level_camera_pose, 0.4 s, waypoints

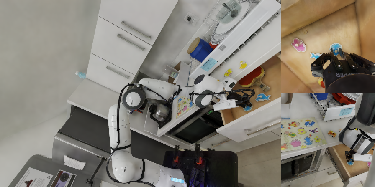R -25 715 726, 0 100 0, -66 0 75, 32. Camera 567, -32 16 93, 46 89 0
R494679432500600500434500575032

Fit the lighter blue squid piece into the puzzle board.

R494679432500600500434500575000
